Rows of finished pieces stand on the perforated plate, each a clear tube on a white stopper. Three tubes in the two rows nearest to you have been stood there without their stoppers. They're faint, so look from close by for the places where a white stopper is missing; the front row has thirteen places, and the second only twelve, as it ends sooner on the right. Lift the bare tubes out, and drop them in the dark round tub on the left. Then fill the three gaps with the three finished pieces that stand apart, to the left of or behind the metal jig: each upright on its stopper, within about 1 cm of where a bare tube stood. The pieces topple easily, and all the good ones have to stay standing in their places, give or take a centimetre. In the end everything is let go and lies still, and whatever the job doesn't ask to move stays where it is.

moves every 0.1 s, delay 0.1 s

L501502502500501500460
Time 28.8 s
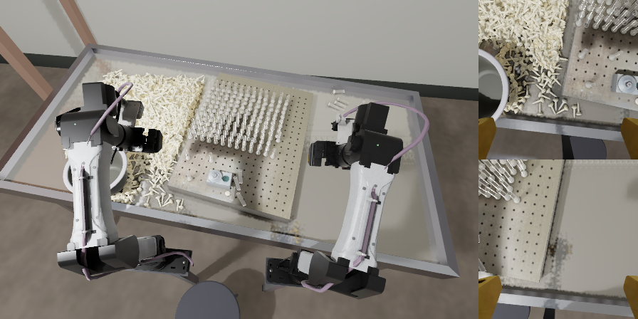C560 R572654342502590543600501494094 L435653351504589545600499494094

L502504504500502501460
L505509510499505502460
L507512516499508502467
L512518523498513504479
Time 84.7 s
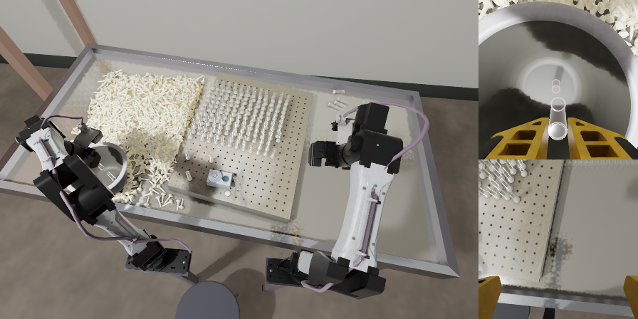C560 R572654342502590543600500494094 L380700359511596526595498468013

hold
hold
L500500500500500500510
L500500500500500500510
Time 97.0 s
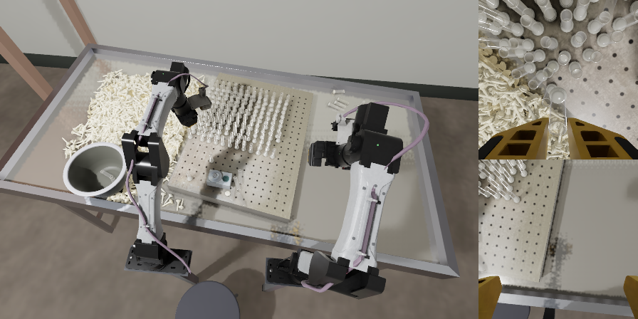C560 R572654342502590543600500494094 L460696403513598517552507415013

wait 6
L502501500500501500500
L503503499
L503505500499501500500
L502509500
L500510500498501501500
L500513500497501501500
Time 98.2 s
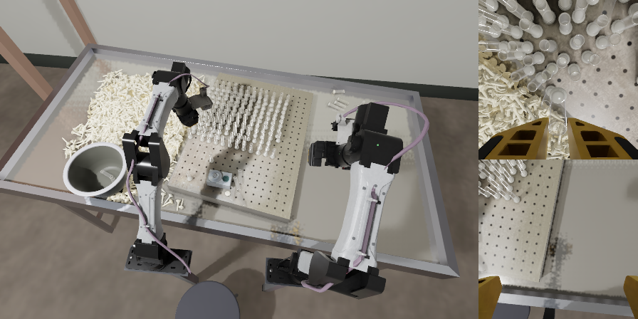C560 R572654342502590543600500494094 L461696403513598517552508415013

L500516500496500501500
L500514500497500501500
L499513500497500501500
L499512500
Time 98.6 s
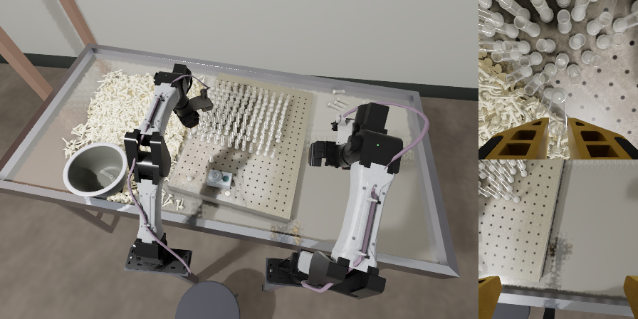C560 R572654342502590543600500494094 L461699403513598515552506415013

L499513500
L499514500497500501500
L499517499496500501500
L499517499496500501500
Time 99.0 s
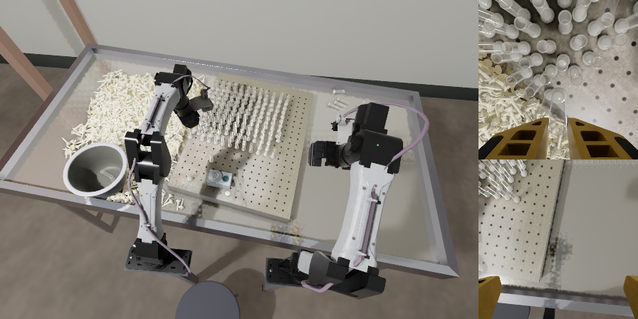C560 R572654342502590543600500494094 L461700403513598515552506415013

L499516499496500501500
L499515499497500501500
L499513500497500501500
L499514500497500501500
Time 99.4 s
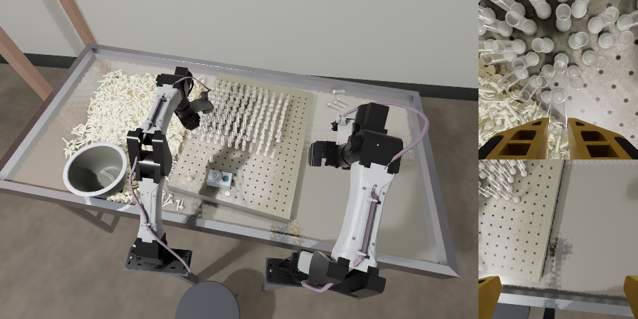C560 R572654342502590543600500494094 L461703403513598512552504414013

L499516500497500501500
L499514500497500501500
L499514500
L499515500497500501500
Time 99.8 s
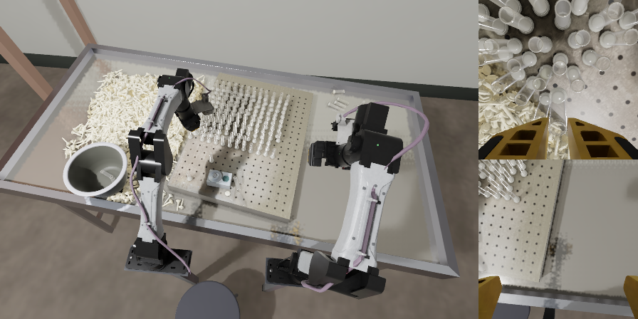C560 R572654342502590543600500494094 L461705403512599510552502414013

L499514500
L499515500497500501500
L499515500
L499513500
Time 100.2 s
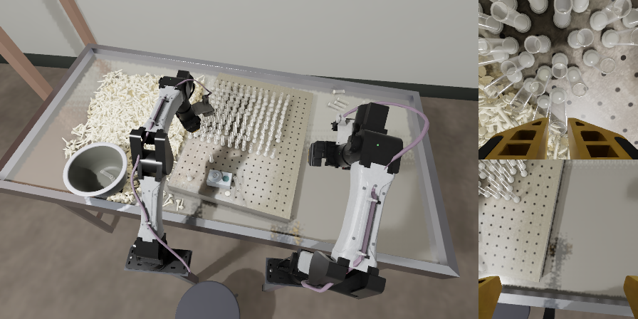C560 R572654342502590543600500494094 L461708403512599509552501414013

L499513500498500501500
L499515498496500501500
L499517497496500501500
L499515498496500501500
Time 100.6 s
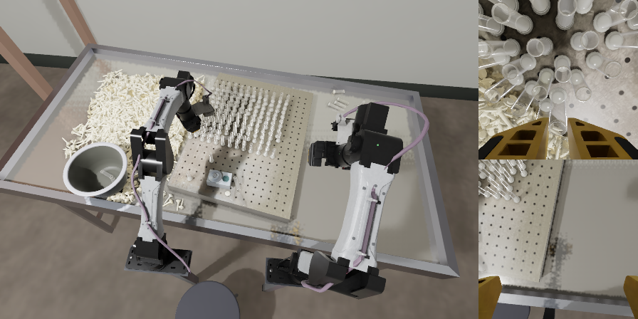C560 R572654342502590543600500494094 L461710404512599509552501414013

L499511498
L499510498
L499509498
L499508498
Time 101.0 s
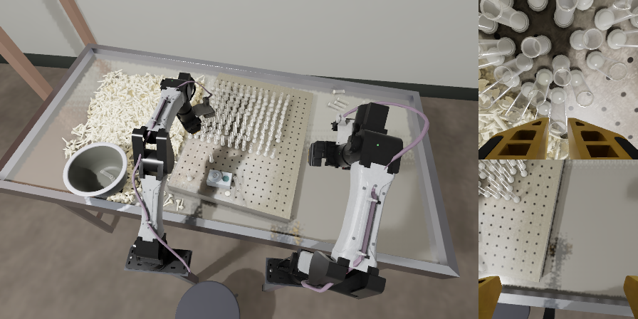C560 R572654342502590543600500494094 L461711404512599507552500414013

L499508498
L499508498
L499508498
L499508498
L499507498
L499506498
L499504498
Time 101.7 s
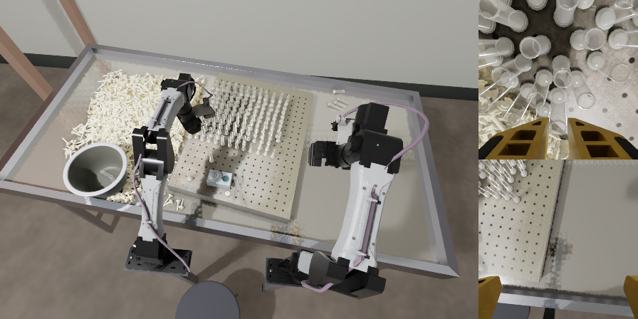C560 R572654342502590543600500494094 L461712404512599506552499414013

L499503498
L499502499
hold
hold
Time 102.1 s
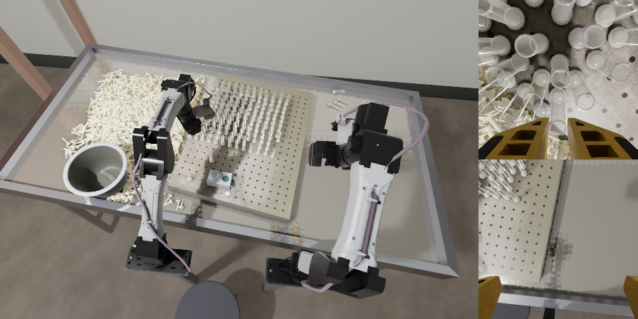C560 R572654342502590543600500494094 L461713404512599506552499414013

hold
L499500500500500500510
L499500500500500500510
L500500500500500500507
hold
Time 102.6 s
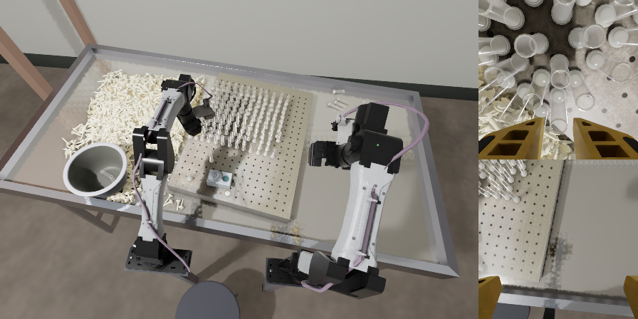C560 R572654342502590543600500494094 L461713404512599505552498414021

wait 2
L500497500
L500494501502500500500
L500486502504500500500
L500478502505500499500
L502465497508500498500
L505452493511499497500
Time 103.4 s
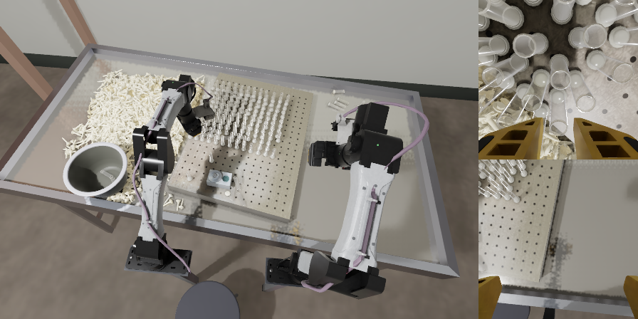C560 R572654342502590543600500494094 L461714403512599505552498414022

L513451482513497494500
L521454474514496492500
L524464468510495491500
L526476465507495490500
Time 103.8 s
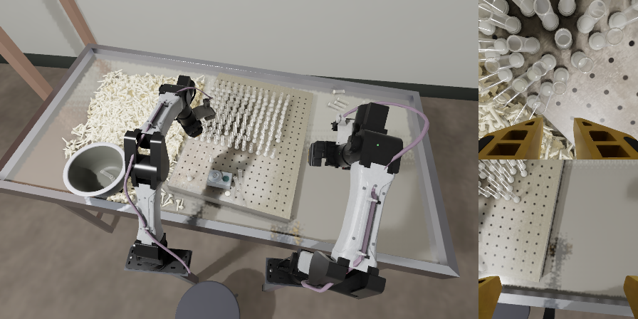C560 R572654342502590543600500494094 L464706398514598516553506416022

L525483465506494490500
L524485464505493490500
L519482474504494492500
L516485481503495493500
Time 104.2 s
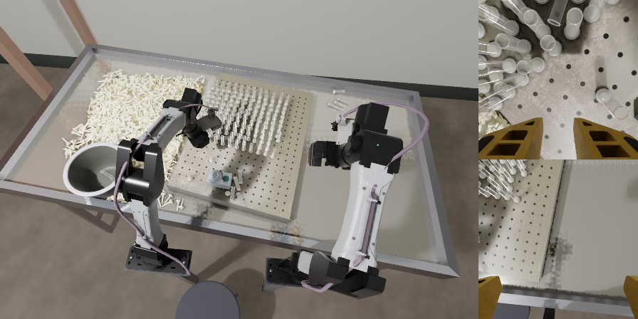C560 R572654342502590543600500494094 L472707387520596520557506418022

L512490487502496495500
L511494486501497496500
L510493489501498496500
L509489492502499496500
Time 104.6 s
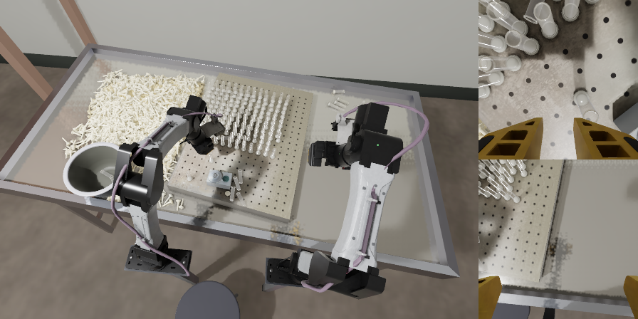C560 R572654342502590543600500494094 L475710382521596519560503420022

L508486494503499496500
L508485495504499496500
L508485495504499496500
L508486495503499497500
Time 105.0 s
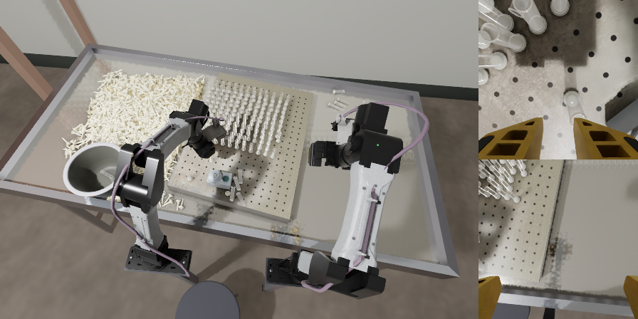C560 R572654342502590543600500494094 L477712379521596518561501421022

L507487495503499497500
L506487496503500497500
L504487497503500497500
L504488498502500498500
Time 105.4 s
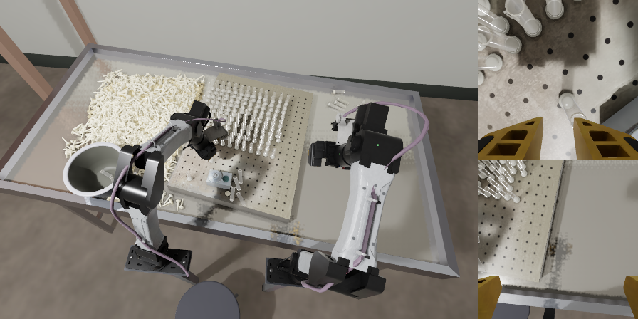C560 R572654342502590543600500494094 L478712379522596519562502421022

L503488498502500498500
L503487498502500498500
L503488498502500498500
L502489499502500498500
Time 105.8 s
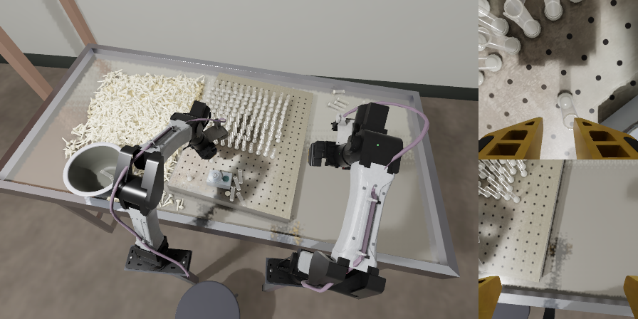C560 R572654342502590543600500494094 L478711378522596519562502421022

L501493500
hold
hold
hold
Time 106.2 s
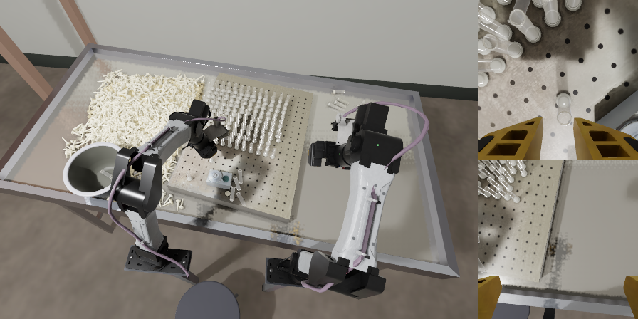C560 R572654342502590543600500494094 L479708378523595521562502421022

hold
L502503499
L504504498499501500500
L504504498
L503506499499501501500
L501509500
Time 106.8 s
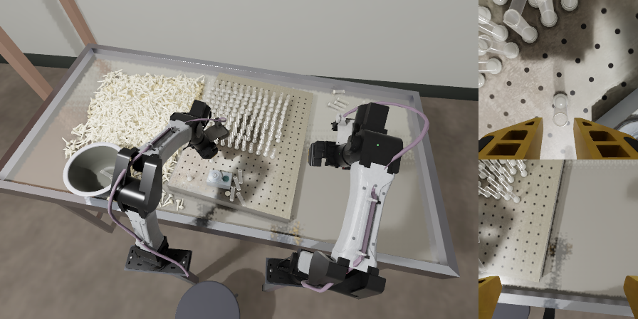C560 R572654342502590543600500494094 L479709378524595520561502421022

L501511500498500501500
L500512500497500501500
L500513501497500501500
L500514501497500501500
L500515501497500502500
L500515501497500502500
L500515501497500502500
L500514501497500502500
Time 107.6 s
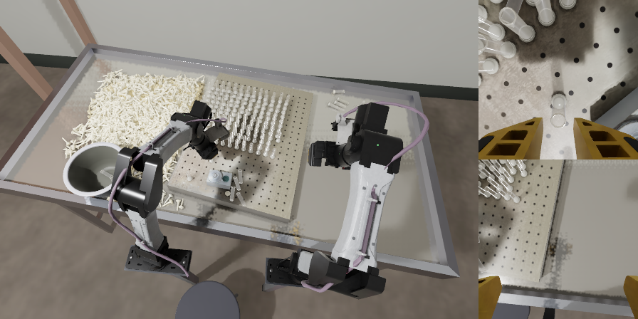C560 R572654342502590543600500494094 L480710377524595519561501421022

L500514501497500502500
L500513501
L500513501
L500509502
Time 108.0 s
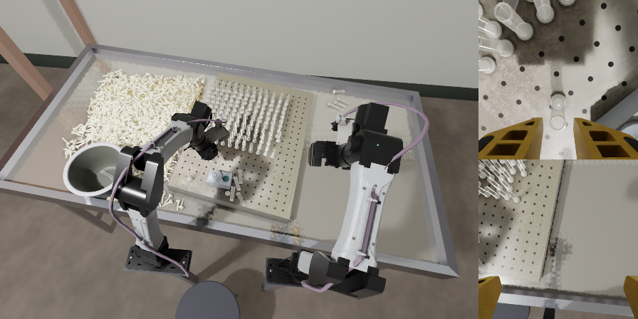C560 R572654342502590543600500494094 L480711377523596518561500421022

L500504502
L500500503
L500499503
L500499503
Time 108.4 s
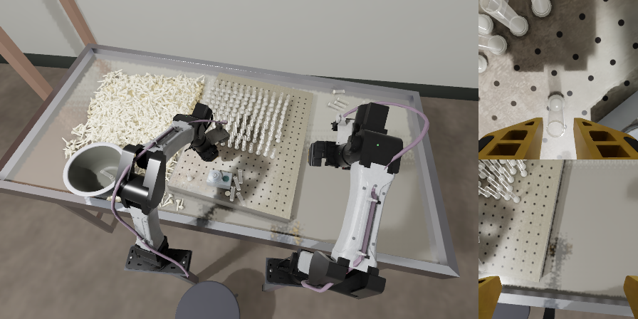C560 R572654342502590543600500494094 L480714377522596516561499421022

L500498503
L500498503
L500498503
L501498502
L501498502
L501499501
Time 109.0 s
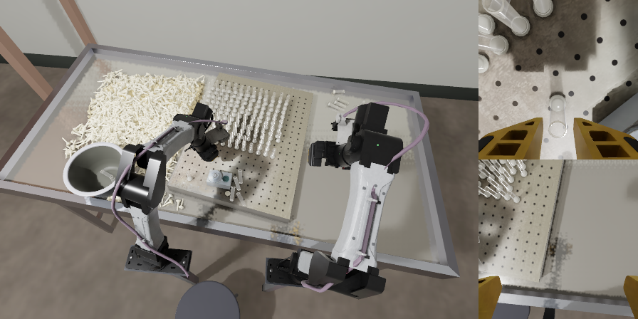C560 R572654342502590543600500494094 L479713377522596516561499421022

hold
hold
hold
L500500500500500499487
L500500500500500499487
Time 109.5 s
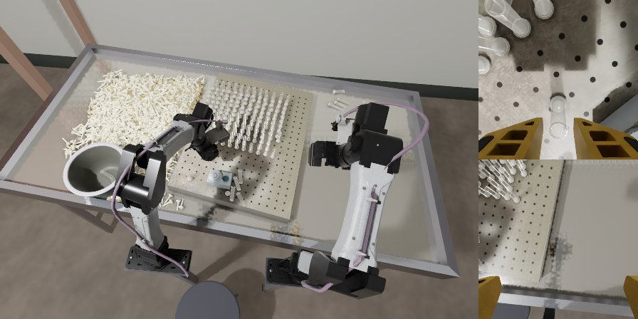C560 R572654342502590543600500494094 L480713377522596517561500421019

L500500499500500500494
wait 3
L500496500501500499500
L500493500
L500483499502500499500
L500474499
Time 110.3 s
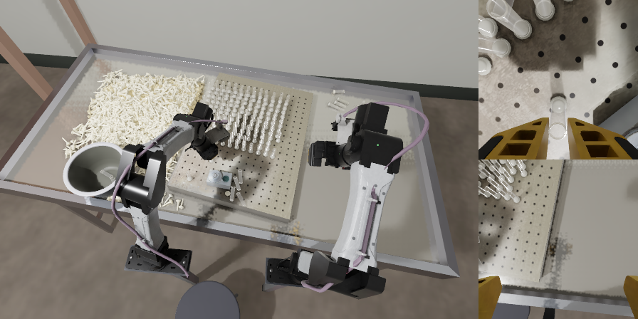C560 R572654342502590543600500494094 L480713377522596517561500421013

L500461500503500499500
L501450502504500498500
L503442504506500497500
L506440506507500497500
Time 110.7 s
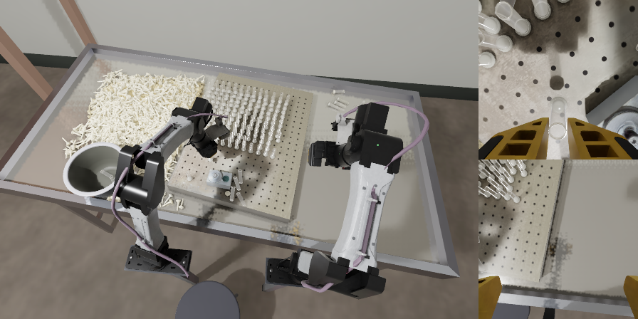C560 R572654342502590543600500494094 L479706376521597514561498421013

L518450510507500496500
L529460513507500496500
L532472511505500496500
L534489512502499497500
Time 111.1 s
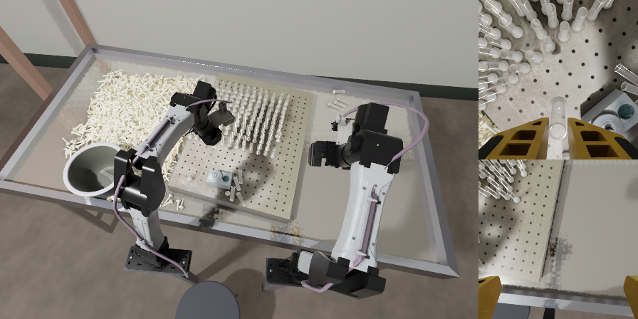C560 R572654342502590543600500494094 L486690381525594522560502420013

L534501513500498498500
L537504514500498498500
L526502510
L526500512502498499500
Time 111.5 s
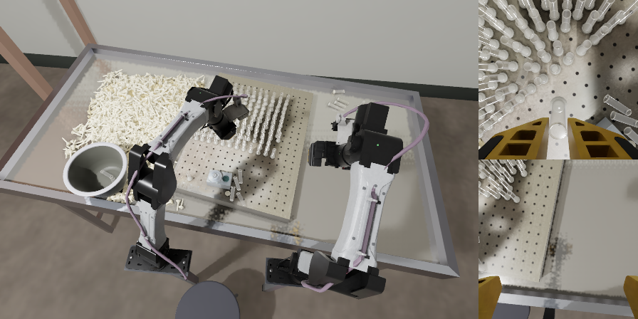C560 R572654342502590543600500494094 L498689385528593523560502420012

L529499515503498498500
L533500515503498498500
L527503511
L520507510
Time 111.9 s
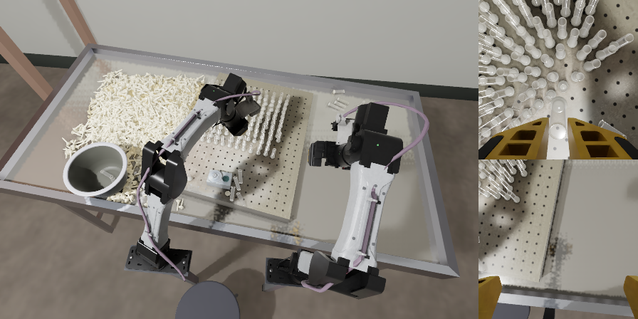C560 R572654342502590543600500494094 L509688390531591526560503420012

L514510510499498501500
L512512509498498502500
L510513506498498502500
L508511505
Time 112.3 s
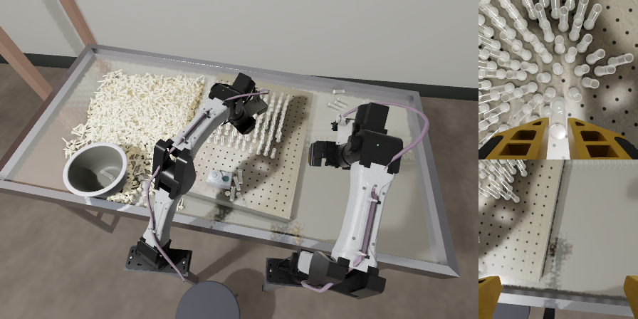C560 R572654342502590543600500494094 L514691393531591526561502421012

L506508504
L506506504
L506507503499499502500
L506508503
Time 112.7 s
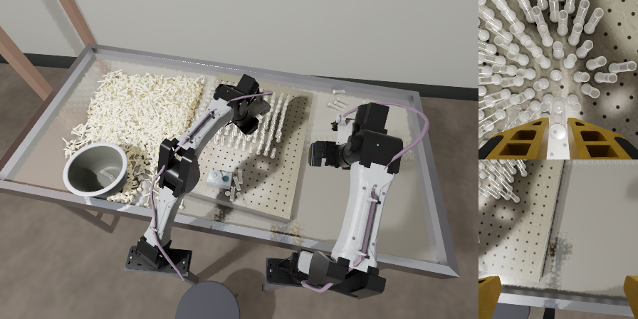C560 R572654342502590543600500494094 L517693395530592526561502421012

L505508503
L502507502
L500504501
L499502501
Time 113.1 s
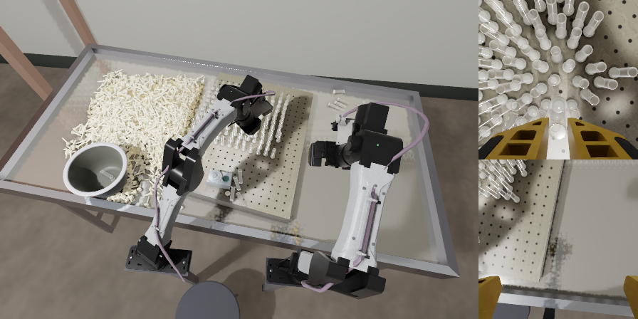C560 R572654342502590543600500494094 L519695396530592525562502421012

L499502501
L499503500
L499504500
L499504500
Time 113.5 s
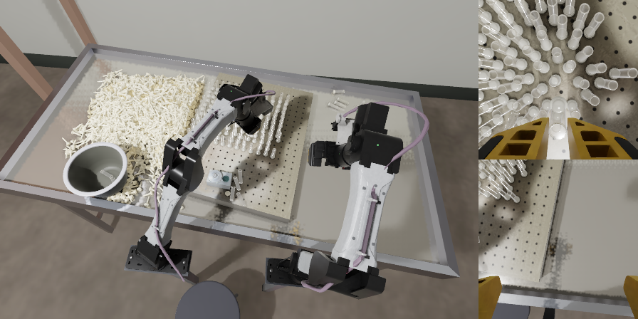C560 R572654342502590543600500494094 L519695396530592525562502421012

L499502500
hold
hold
hold
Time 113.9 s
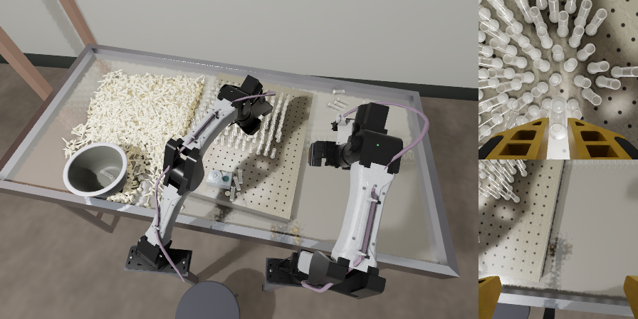C560 R572654342502590543600500494094 L518696396529592525562502421012

L501502499499501500500
L503504498
L503506499499501501500
L503509499
L502508500
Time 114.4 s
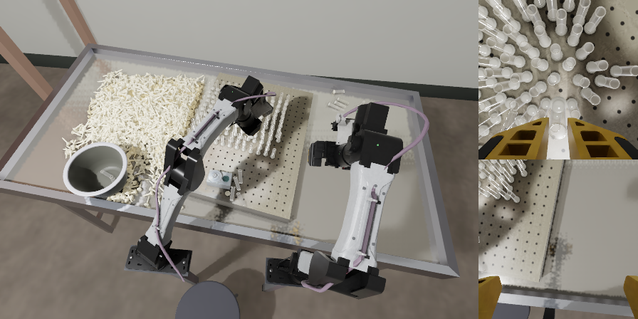C560 R572654342502590543600500494094 L519697395528593524562502421012

L501509501499501501500
L500511501498500501500
L501511501
L501510501
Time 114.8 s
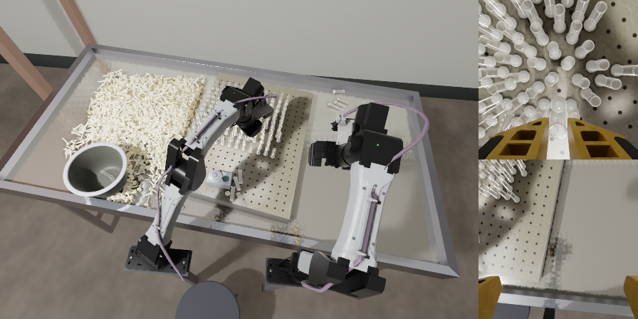C560 R572654342502590543600500494094 L519699395527594523561501421012

L501508501499500500500
L500508501
L500511501498500501500
L500513501
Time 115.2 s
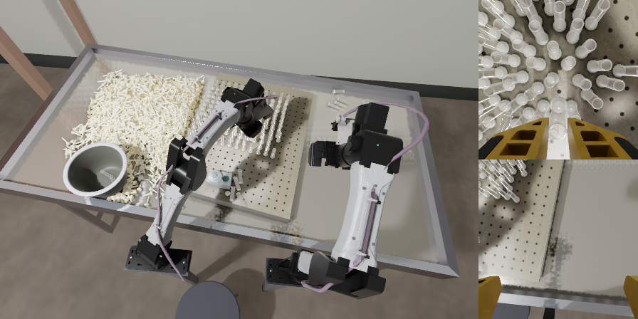C560 R572654342502590543600500494094 L519700395527594522561501421012

L500512501
L500510501498500501500
L500511500
L500511500
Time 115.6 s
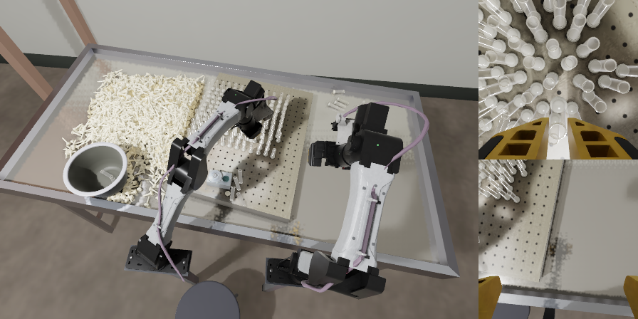C560 R572654342502590543600500494094 L519703396526594521561501421012

L500511500
L500512500498500501500
L499514499497500502500
L499516499497500502500
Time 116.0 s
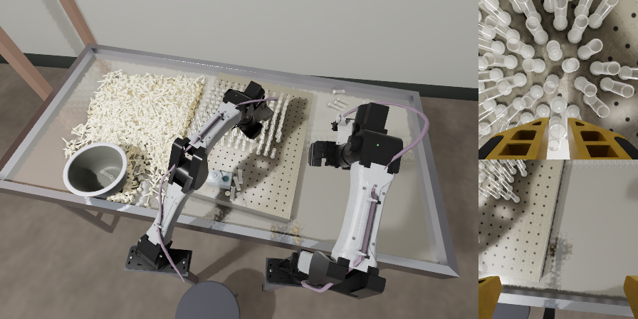C560 R572654342502590543600500494094 L520705396526594521561500421012

L500513500
L500507501
L500509500499500500500
L499512499498500501500
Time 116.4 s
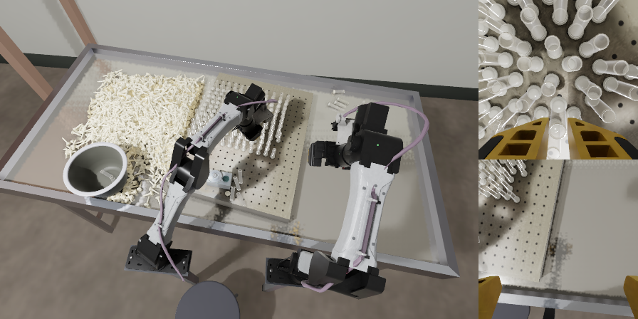C560 R572654342502590543600500494094 L520708396525595519561500421012

L499514498497500501500
L499515498497500502500
L499515499497500501500
L499512499
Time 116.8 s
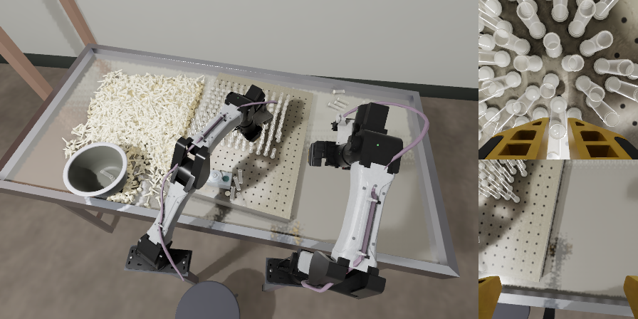C560 R572654342502590543600500494094 L520710396524595518561499421012

L499508499
L499507499
L499508499
L499509498
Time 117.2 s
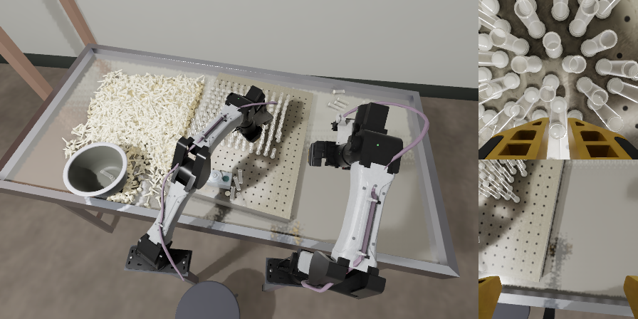C560 R572654342502590543600500494094 L520711397524595518561499421012

L498510498
L498510498
L498510497497500501500
L498509497
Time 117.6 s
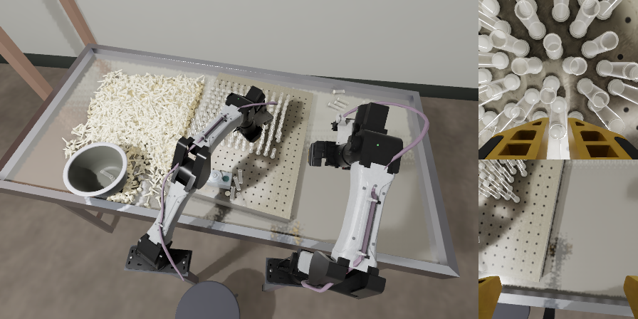C560 R572654342502590543600500494094 L520711397524595518561500421012

L498508498
L499506498
L499504498
L499503498
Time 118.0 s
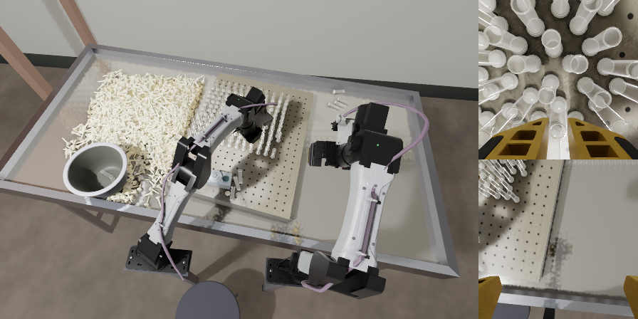C560 R572654342502590543600500494094 L520712397524596517561499421012

L499503498
L499503498
L499503498
L499503498
L500502499
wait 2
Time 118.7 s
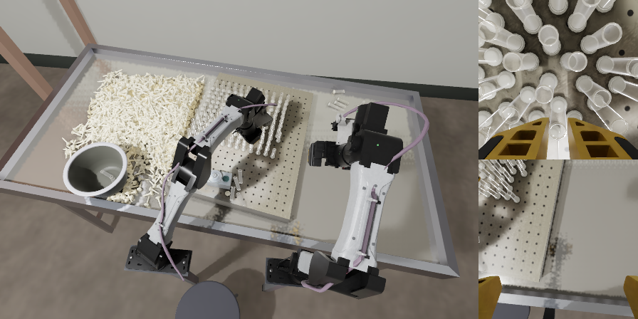C560 R572654342502590543600500494094 L520713396524596516561498421012

L500500500500500500510
L500500500500500500510
L500500500500500500507
hold
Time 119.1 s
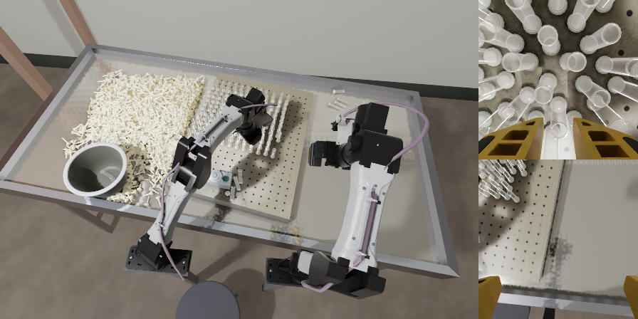C560 R572654342502590543600500494094 L520713396524596516561498421021

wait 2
L500496501501500500500
L500493501
L500484501503500499500
L501474503505500497500
L495462500508499495500
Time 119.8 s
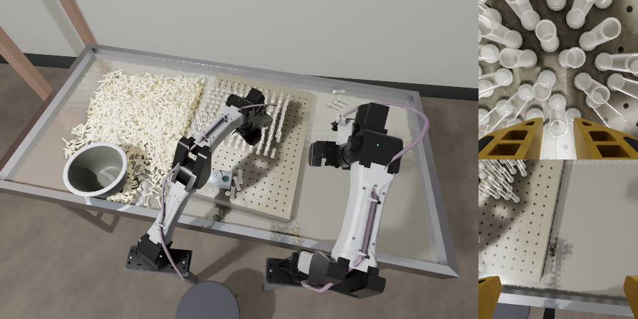C560 R572654342502590543600500494094 L520713395523596515561498421022

L488450496510499494500
L476449487510498494500
L469451486511496494500
L461461484509495496500
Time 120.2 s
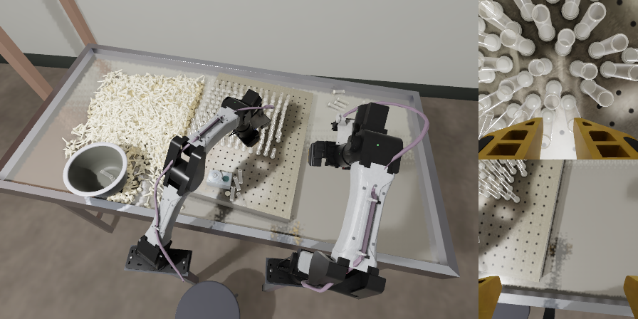C560 R572654342502590543600500494094 L516709391526595519561499421022

L457473484507494497500
L457480483507494498500
L457480483507494498500
L469478490507496498500
